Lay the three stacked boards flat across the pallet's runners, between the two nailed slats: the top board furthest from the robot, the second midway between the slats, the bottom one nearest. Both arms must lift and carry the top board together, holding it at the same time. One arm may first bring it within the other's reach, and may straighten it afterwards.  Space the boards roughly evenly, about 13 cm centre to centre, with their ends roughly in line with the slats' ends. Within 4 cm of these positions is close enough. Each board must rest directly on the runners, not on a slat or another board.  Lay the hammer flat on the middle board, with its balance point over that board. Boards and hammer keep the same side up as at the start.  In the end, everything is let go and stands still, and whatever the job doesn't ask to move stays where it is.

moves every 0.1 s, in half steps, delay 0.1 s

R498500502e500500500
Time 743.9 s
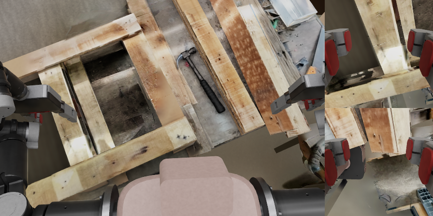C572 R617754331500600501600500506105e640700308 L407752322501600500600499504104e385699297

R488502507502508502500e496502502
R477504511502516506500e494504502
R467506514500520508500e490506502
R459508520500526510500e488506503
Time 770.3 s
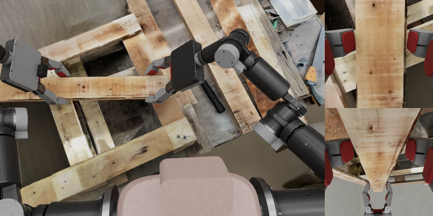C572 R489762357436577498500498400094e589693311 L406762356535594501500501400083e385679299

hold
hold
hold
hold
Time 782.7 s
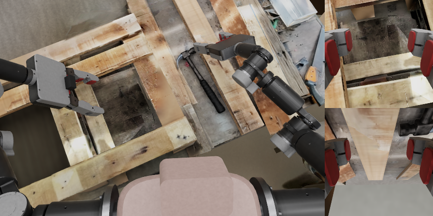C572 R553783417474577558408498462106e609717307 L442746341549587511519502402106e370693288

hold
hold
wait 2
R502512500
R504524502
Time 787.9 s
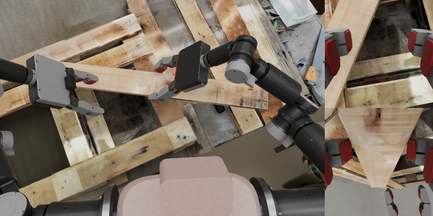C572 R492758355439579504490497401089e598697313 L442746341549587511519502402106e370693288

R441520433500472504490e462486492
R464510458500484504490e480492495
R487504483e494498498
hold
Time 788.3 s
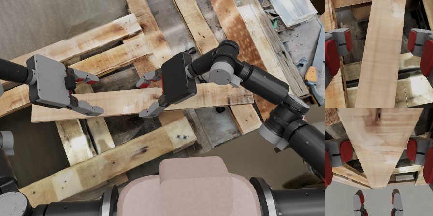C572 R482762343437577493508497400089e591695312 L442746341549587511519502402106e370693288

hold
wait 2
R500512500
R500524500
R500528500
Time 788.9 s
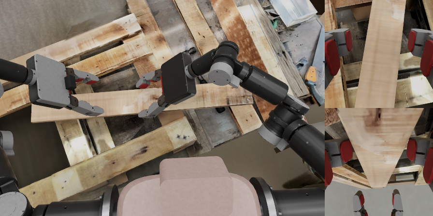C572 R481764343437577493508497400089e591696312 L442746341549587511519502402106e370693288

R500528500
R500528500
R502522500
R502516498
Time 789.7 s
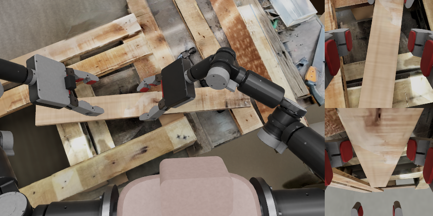C572 R481771343437577493508497400096e591700311 L442746341549587511519502402106e370693288

hold
hold
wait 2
R500488500
R500476500
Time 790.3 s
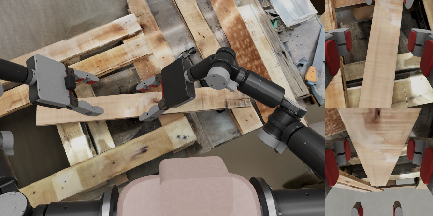C572 R481771343437577493508497400106e591699311 L442746341549587511519502402106e370693288

R500472500
R500472500
R500470500
R500470502
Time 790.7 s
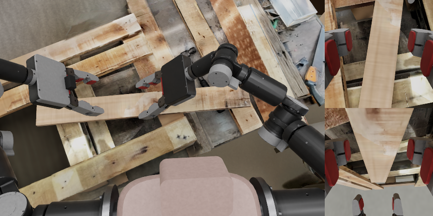C572 R481765343436577493508498400106e591697312 L442746341549587511519502402106e370693288

R498476502
R498488500
hold
hold
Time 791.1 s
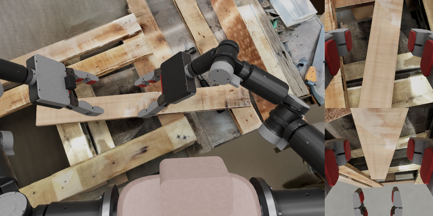C572 R481761343436577493508498400106e591694312 L442746341549587511519502402106e370693288

hold
R509502518500506498500e504502500
R535504568500522498500e516508503
R572504627500544496500e534518506
R614506675498562496500e546524506
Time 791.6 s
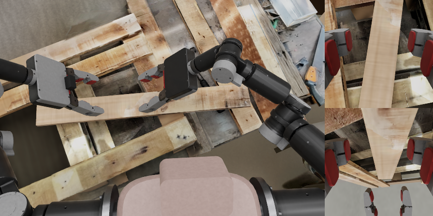C572 R485761353437577500496497400106e593695312 L442746341549587511519502402106e370693288

R649502699500572498500e552526506
R683498705500578498500e556526503
R701490690502578500500e554524501
R695484655504570502500e550524498
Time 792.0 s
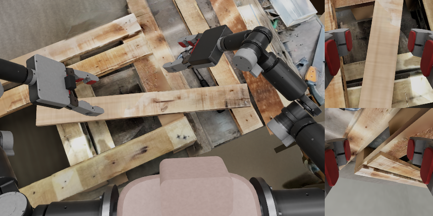C572 R519760394447578532445497417106e603700313 L442746341549587511519502402106e370693288

R665486612504556502500e540520496
R605490565502534502500e524512497
R539496524502512502500e510504498
R506500504
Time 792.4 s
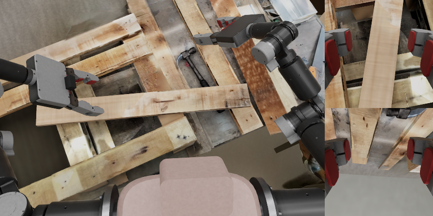C572 R548758415461577551420498441106e611704313 L442746341549587511519502402106e370693288

hold
hold
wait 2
L522510505498502500500e512504511
L577538514496504500500e539514532
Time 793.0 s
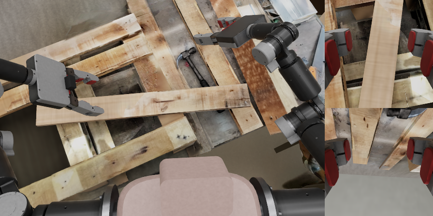C572 R548758415461577551419498441106e611704313 L443746341549587511519502402106e372693289

L637566514496508500500e568524549
L670574504500514500500e588526554
L665564492502516500500e586522546
L613540487502514500500e563512529
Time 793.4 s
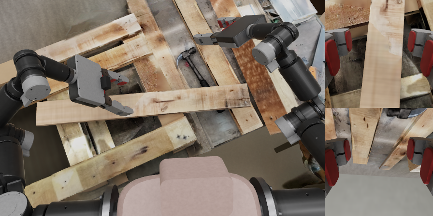C572 R548758415461577551419498441106e611704313 L471758344550586507512501401106e383697297

L544516492502506500500e528504511
L508504498
hold
hold
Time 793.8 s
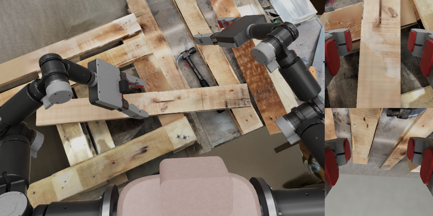C572 R548758415461577551419498441106e611704313 L482762343550586506508502400106e390699300

hold
L498512500
L498524500500502500500
L496528498500504502500
L496526498
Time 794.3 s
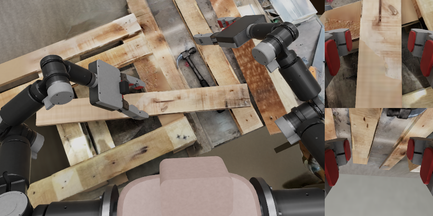C572 R548758415461577551419498441106e611704313 L481765343550586506508502400106e390701300

L498528498
L500528498e506530492
L500518498e508524494
L502508498
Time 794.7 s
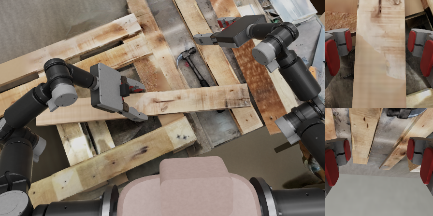C572 R548758415461577551419498441106e611704313 L481771342549587505507502400106e390704299

L500508500
L500506500500502500460
L500502500500502500460
L500500500500500500460
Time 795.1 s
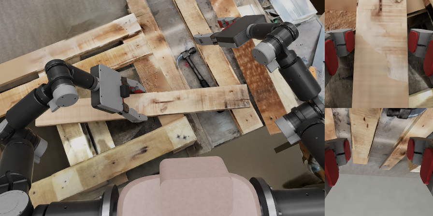C572 R548758415461577551419498441106e611704313 L480772342549587505506502400091e391706298

L500500500500500500460
L500500500500500500460
L500500500500500500460
L500488500
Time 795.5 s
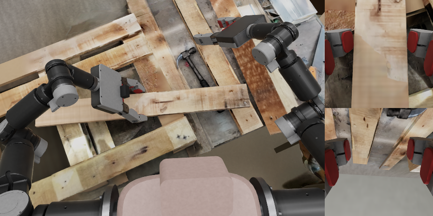C572 R548758415461577551419498441106e611704313 L480773342549587505506502400089e391705298

L500476500
L500470502
L500470502
L500470500
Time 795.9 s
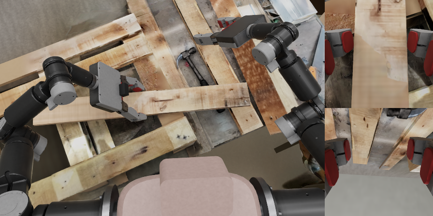C572 R548758415461577551419498441106e611704313 L480768342549587505506502400089e391703299

L502470500
L502472502
L500478502
L500488500
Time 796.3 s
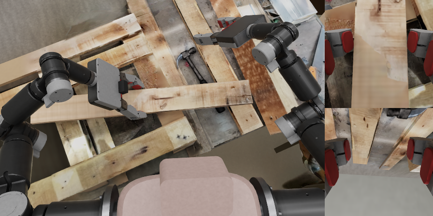C572 R548758415461577551419498441106e611704313 L480762342549587505506502400089e392700301

hold
hold
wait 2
L494498504e496502498
L478496509500496498490e490508494
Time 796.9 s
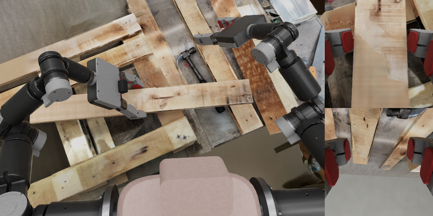C572 R548758415461577551419498441106e611704313 L480761342549587505506502400089e391699300

L455492516500492496490e481516487
L433490521500490496490e475520481
L413490524500488496490e473524477
L395492521500486498490e469526473
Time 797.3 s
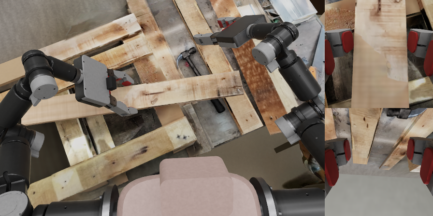C572 R548758415461577551419498441106e611704313 L469759345551586507512502401089e387703297

L381496514498484498490e466526466
L370500506498482498490e466528462
L364502498500482498490e466530458
L365504486500482500490e468528456
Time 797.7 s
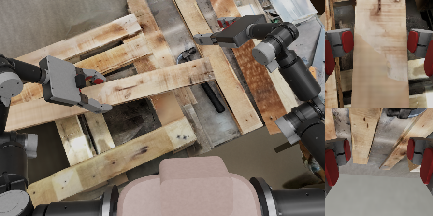C572 R548758415461577551419498441106e611704313 L443759347550586513523501403089e380708290

L369508476500482502490e472524457
L381508470500484502490e476522459
L398508465500486502490e480518465
L417506468500488502490e483514469
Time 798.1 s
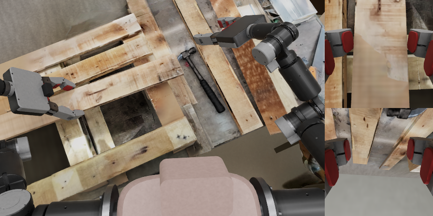C572 R548758415461577551419498441106e611704313 L416761341547586518534501406089e375713282

L439504475500492502490e489510477
L465504484e495506486
L488502493e498504494
hold
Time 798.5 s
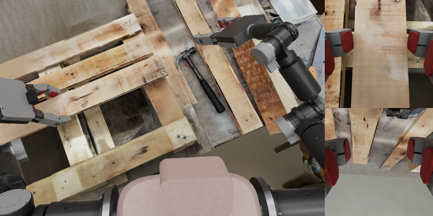C572 R548758415461577551419498441106e611704313 L405762337545587520539501408089e372715278

hold
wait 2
L500512500
L500524500
L500528498
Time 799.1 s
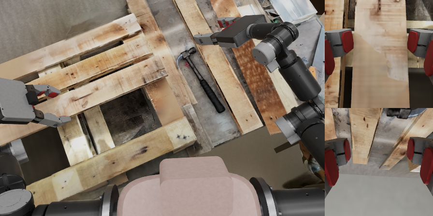C572 R548758415461577551419498441106e611704313 L405763337546587520539501408089e372716277

L500528498
L500528500
L500524500
L500516500
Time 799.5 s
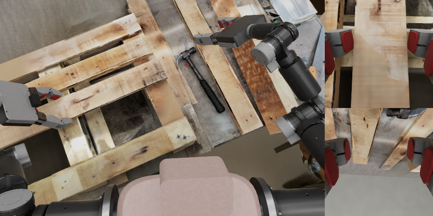C572 R548758415461577551419498441106e611704313 L405769337545587520539501408089e373719275

L500512500
L500510500
L500506498500500500525
L500502500500500500525
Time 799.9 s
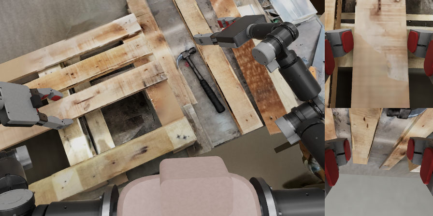C572 R548758415461577551419498441106e611704313 L405772337545587520539501408089e374720274

L500500500500500500525
hold
hold
hold
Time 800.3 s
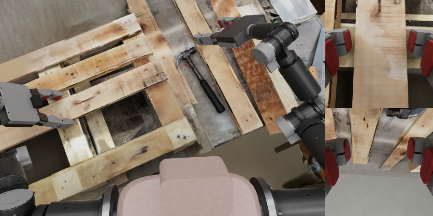C572 R548758415461577551419498441106e611704313 L405772337545587520539501408106e374720274

hold
L500490500
L500476500
L500470500
L500470500
L500472502
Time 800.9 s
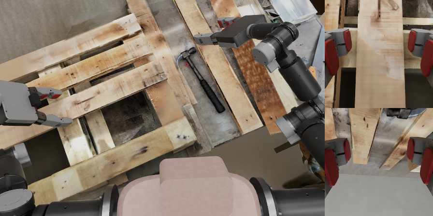C572 R548758415461577551419498441106e611704313 L405767337546587520539501408106e373718276

L500472502
L500484500
L500494500
hold
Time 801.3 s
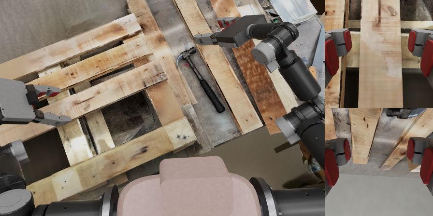C572 R548758415461577551419498441106e611704313 L405763337546586521539502408106e373716277

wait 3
L520490499502502494500e504504502
L570464491505512478500e516508509
L619430482510524464500e527510517
L635408472514530459500e535510522
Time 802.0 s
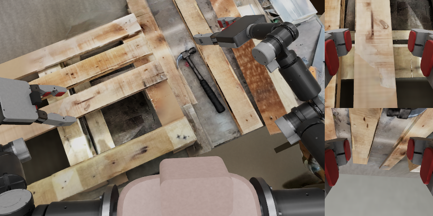C572 R548758415461577551419498441106e611704313 L416757335556581519533500405106e375717278

L616410467514528463500e535510520
L573436477509518474500e523506515
L528474491504508490500e510502506
L504496498
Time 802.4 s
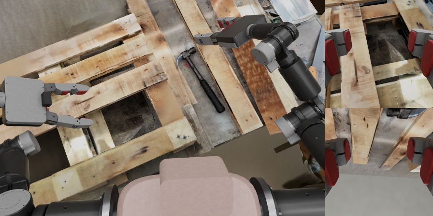C572 R548758415461577551419498441106e611704313 L436742330575565514517502401106e380718282

hold
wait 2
R508518502498506498500e498508498
R526564509498518498500e497538486
R538610510498530498500e495572472
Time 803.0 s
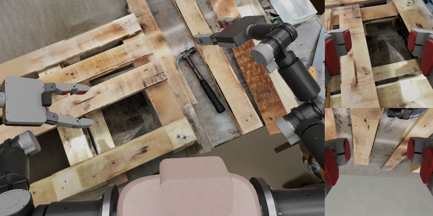C572 R550761416463577552417498444106e611707312 L436742330575564514516502401106e380718282

R536628498498532500500e494584460
R523610487500526500500e496576458
R511572486502516500500e497550470
R502530492e501522486
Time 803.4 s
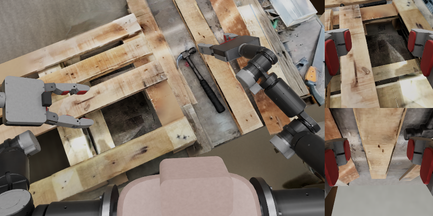C572 R557784416475577558407498463106e610720305 L436742330575564514516502401106e380718282

R500508498
R500500500
hold
hold
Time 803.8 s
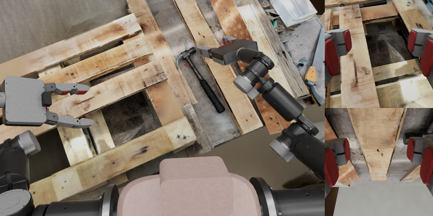C572 R556786415476577559407498464106e610723303 L436742330575564514516502401106e380718282

R500512500
R500524500
R502530500
R502528500
R502526500
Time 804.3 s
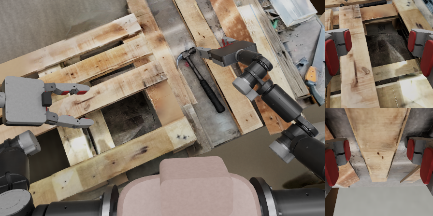C572 R556790415475577559407498464106e610724303 L436742330575564514516502401106e380718282

R500526500
R500526498
R500518498
R500510500
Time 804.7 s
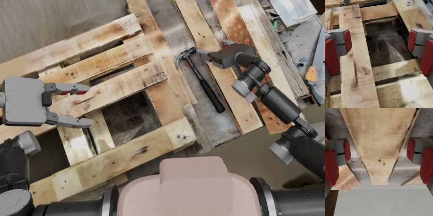C572 R557795416476577559407498464106e610726302 L436742330575564514516502401106e380718282

R500508500
R500506500500498500460
R500504500500498500460
R500502498500500500460
